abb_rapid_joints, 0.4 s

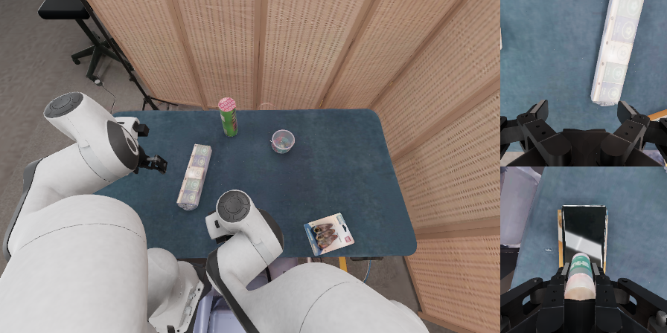R joints 31 -9 24 -160 9 152 -118, 227 52 118, 0 1 -100, 87 49 1, 23. L joints 61 -38 -41 -155 -28 121 -11, 339 370 241, 0 -1 -100, 14 -99 1, 85. Camera 149 0 854, 38 6 -92, 15 -99 -1
T_ROB_R: MoveAbsJ [30.7,-9.4,23.9,-160.3,8.7,151.9,-117.6], vmax, fine, tool0;
T_ROB_R: g_MoveTo 23.2;
T_ROB_L: MoveAbsJ [60.6,-38.4,-41.0,-155.0,-28.5,120.6,-10.8], vmax, fine, tool0;
T_ROB_L: g_MoveTo 84.5;

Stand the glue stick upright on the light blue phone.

T_ROB_R: MoveAbsJ [29.0,-3.1,24.5,-159.5,3.7,156.5,-114.3], vmax, fine, tool0;
T_ROB_R: g_MoveTo 0.0;
T_ROB_L: g_MoveTo 85.0;
